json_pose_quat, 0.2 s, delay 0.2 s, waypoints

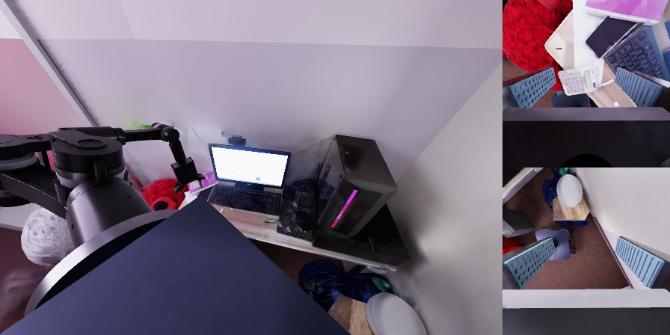R 352 -492 500, 1 -2 -100, 0 -100 2, 84. L 299 653 180, 1 0 -100, 99 -16 1, 84. Base. Head 43 43. Camera 94 42 867, 55 50 -67, 68 -74 0
{"right": {"position": [0.352, -0.492, 0.500], "rotation": [0.011, 1.000, 0.002, 0.004], "gripper": 0.084}, "left": {"position": [0.299, 0.653, 0.180], "rotation": [0.002, 0.761, 0.649, 0.002], "gripper": 0.084}, "base": [0.000, 0.000, 0.000], "head": [0.751, 0.749]}

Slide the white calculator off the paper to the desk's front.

{"right": {"position": [0.352, -0.492, 0.501], "rotation": [0.011, 1.000, 0.002, 0.005]}, "left": {"position": [0.259, 0.658, 0.088], "rotation": [-0.002, 0.710, 0.705, 0.002]}, "base": [0.000, 0.000, 0.001], "head": [0.744, 0.749]}
